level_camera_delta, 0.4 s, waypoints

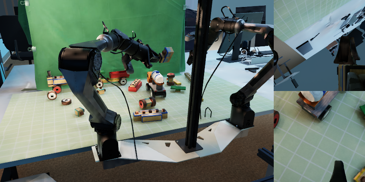R 279 258 1094, -36 83 43, 66 -10 75, 52. L 75 210 930, 70 42 57, -28 -57 77, 17. Camera 499, 0 36 93, 100 0 0

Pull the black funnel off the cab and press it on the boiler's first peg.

R470498468504464504500 L501504497498500499485
